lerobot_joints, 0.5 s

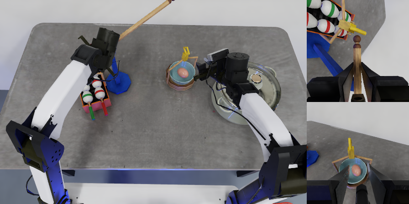R joints 7 95 72 -4 -18 -8, 494 -194 200, 78 39 -49, 44 -90 -3, 36. L joints -23 113 114 -54 -33 -147, 498 197 231, 65 31 -69, 45 58 68, 15. Camera -6 -1 852, 45 -1 -89, 1 -100 2
{"right_j1.pos": 6.8, "right_j2.pos": 95.4, "right_j3.pos": 71.7, "right_j4.pos": -4.2, "right_j5.pos": -18.3, "right_j6.pos": -7.8, "right_grip.pos": 41, "left_j1.pos": -22.8, "left_j2.pos": 112.8, "left_j3.pos": 113.9, "left_j4.pos": -53.8, "left_j5.pos": -32.9, "left_j6.pos": -146.7, "left_grip.pos": 17}

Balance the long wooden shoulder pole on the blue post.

{"right_j1.pos": 8.6, "right_j2.pos": 99.5, "right_j3.pos": 69.4, "right_j4.pos": 6.7, "right_j5.pos": -20.2, "right_j6.pos": -8.5, "right_grip.pos": 41, "left_j1.pos": -23.0, "left_j2.pos": 113.1, "left_j3.pos": 113.8, "left_j4.pos": -54.0, "left_j5.pos": -33.2, "left_j6.pos": -146.3, "left_grip.pos": 0}
